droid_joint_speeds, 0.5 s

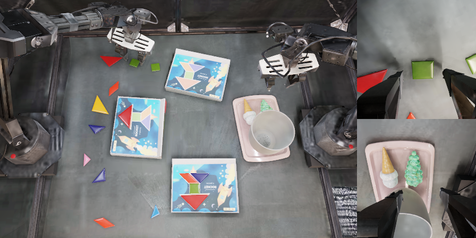R joints -34 -21 40 0 71 50, 127 -281 143, -2 -2 -100, 9 -100 2, 45. L joints 46 27 6 1 56 -24, 305 160 19, 0 0 -100, -38 -93 0, 51. Camera -279 25 918, 37 -1 -93, -3 -100 0

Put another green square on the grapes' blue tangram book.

[0.00, 0.00, 0.00, 0.00, 0.00, 0.00, 0.27, 0.00, -0.01, 0.01, -0.01, -0.02, 0.00, 0.63]
